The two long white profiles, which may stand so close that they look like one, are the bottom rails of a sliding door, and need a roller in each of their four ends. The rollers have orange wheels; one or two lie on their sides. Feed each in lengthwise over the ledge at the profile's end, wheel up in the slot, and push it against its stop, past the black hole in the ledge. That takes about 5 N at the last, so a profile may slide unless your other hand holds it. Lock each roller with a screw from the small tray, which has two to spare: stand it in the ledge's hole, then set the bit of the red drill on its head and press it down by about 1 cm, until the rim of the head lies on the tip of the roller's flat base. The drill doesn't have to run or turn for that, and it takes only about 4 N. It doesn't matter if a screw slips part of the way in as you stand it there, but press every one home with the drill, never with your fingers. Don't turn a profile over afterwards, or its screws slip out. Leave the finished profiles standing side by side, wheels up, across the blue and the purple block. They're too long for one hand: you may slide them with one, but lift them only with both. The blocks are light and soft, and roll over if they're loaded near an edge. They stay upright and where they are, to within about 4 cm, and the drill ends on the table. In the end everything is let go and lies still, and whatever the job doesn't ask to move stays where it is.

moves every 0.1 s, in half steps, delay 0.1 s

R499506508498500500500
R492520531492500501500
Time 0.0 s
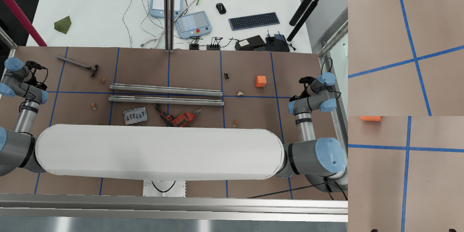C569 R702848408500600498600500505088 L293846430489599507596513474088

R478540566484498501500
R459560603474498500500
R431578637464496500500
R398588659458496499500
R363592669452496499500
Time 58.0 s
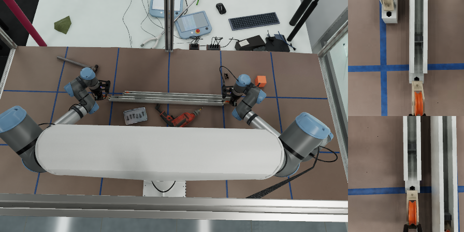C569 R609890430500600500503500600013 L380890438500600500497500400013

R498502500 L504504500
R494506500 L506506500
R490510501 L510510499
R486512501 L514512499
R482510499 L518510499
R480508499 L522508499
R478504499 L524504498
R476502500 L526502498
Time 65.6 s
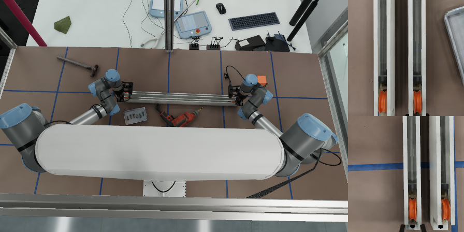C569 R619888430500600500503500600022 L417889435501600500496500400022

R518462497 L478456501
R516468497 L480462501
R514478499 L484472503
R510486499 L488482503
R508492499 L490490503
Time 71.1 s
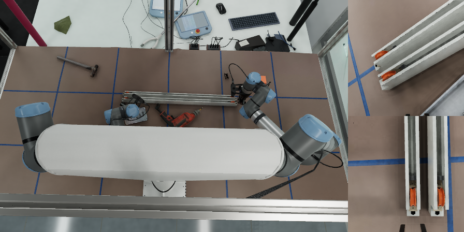C569 R622883429500600500503500600022 L431887414475586545583543465022

L545522449548452463500
L547516447548456461500
L547512447545458459500
L547508447543462457500
L547506447539464457500
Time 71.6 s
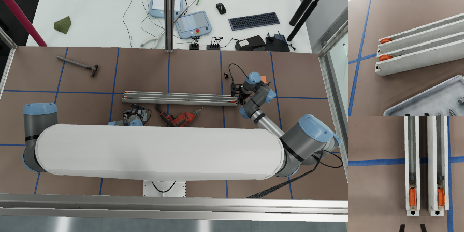C569 R622883429500600500503500600022 L437890407478578559594532493022

L543502449535468458500
L541500451531472460500
L535498456528476464500
L532496462522482469500
L524496470518486475500
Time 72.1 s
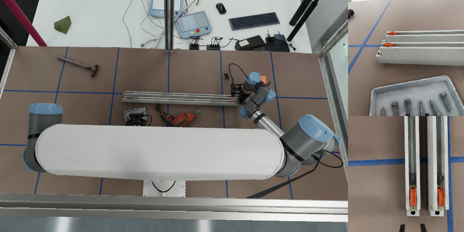C569 R622883429500600500503500600022 L443890399483570570599509514022

L519498479513490481500
L511498487509494487500
L508500493505496492500
L504500498
hold
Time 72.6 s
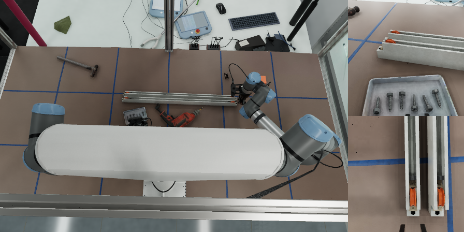C569 R622883429500600500503500600022 L445890396486567573598501519022

hold
hold
hold
L497504510500500500495
L495506518500502500495
L494508524498502500495
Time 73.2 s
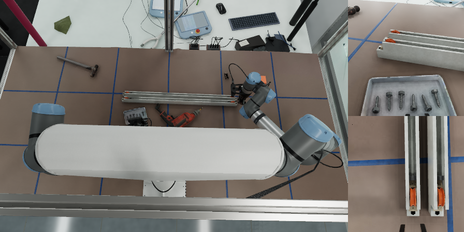C569 R622883429500600500503500600022 L446890396486567573598499519022

L492508529
L492508529498502502500
L494508526
L495506522
L495506520500502500500
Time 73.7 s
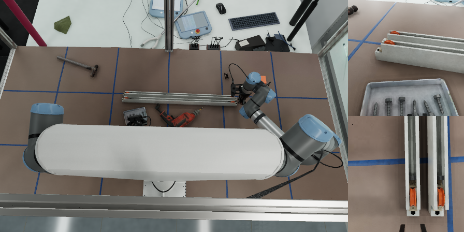C569 R622883429500600500503500600022 L445891400487567573598500518017

L497504518
L497506516
L497506516
L497506514500502500500
L497506514
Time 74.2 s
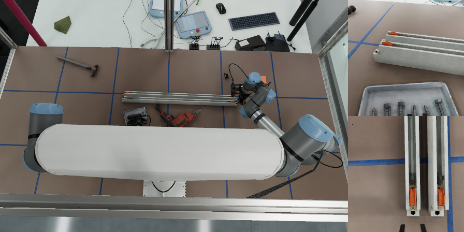C569 R622883429500600500503500600022 L444892402487567573599500517017

L497504512
L497506510
L499506508
L498508506
L498508504
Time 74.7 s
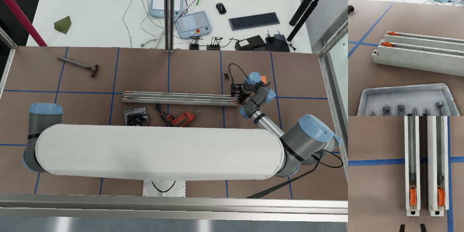C569 R622883429500600500503500600022 L444893404488567573599500517017

L500506504
L500506504
L500506504
L500506502
L500506502
